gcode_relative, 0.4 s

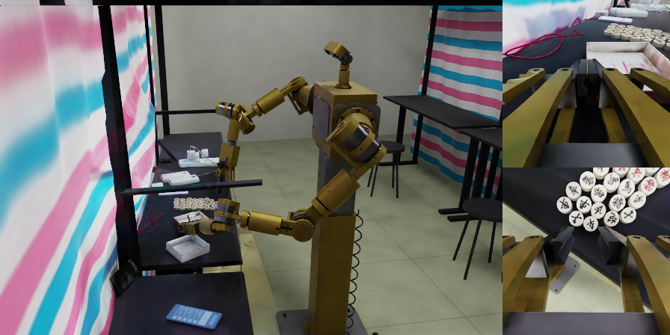R 452 -97 55, 20 16 -97, 60 -80 -1, 34. L 629 149 24, 41 -83 -38, -89 -45 1, 1. Camera 517 1775 860, -10 -93 -34, -99 11 0

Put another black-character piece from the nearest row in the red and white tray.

T1 G91 G1 X2.1 Y-2.8 Z-11.7 A-0.5 B0.5 C-0.2 S34.9
T2 G91 G1 X0.0 Y0.0 Z-0.2 A0.0 B0.0 C0.0 S0.0
